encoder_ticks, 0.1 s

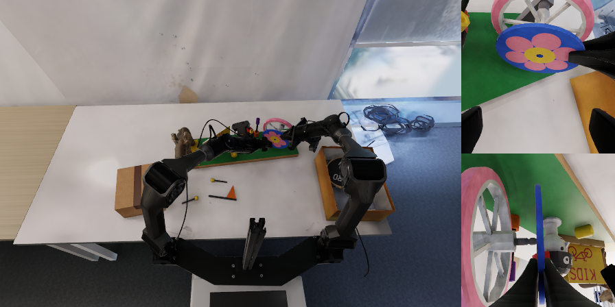R joints -1 106 -73 55 53 84, 419 -173 156, 34 62 -70, -89 45 -3, 4. L joints -40 106 -75 -51 21 12, 362 -66 171, 40 -66 -63, -30 -75 59, 90. Camera -196 46 966, 55 1 -84, 0 -100 -1
2031,3257,1213,2670,2656,3000,4,1591,3249,1200,1466,2286,2182,90

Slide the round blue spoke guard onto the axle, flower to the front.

2033,3260,1208,2668,2629,3006,0,1591,3249,1200,1466,2286,2182,91
